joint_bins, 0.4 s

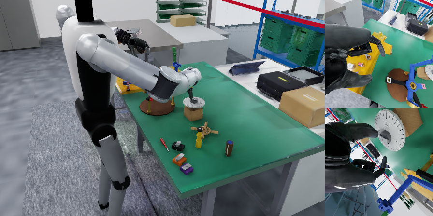R joints -62 -24 78 -63 62 0 -24, 501 -139 143, 49 -1 -87, 27 95 15, 55, tips 82 124 75, 42 144 147, 26 99 68, 2 107 71, -20 113 68. L joints -15 26 0 -105 3 -48 26, 397 245 248, -1 -72 -70, -97 18 -18, 61, tips 59 -114 105, 4 -148 153, -8 -97 68, -29 -99 69, -49 -97 67. Camera -161 -1176 768, 38 77 -51, 90 -44 0

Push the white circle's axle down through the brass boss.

134 126 121 121 162 126 121 146 128 128 128 128 128 128 128 128 128 128 128 128 128 128 128 128 128 128 128 128 128 128 172 128 128 128 128 128 128 128 128 128 128 128 128 128 128 128
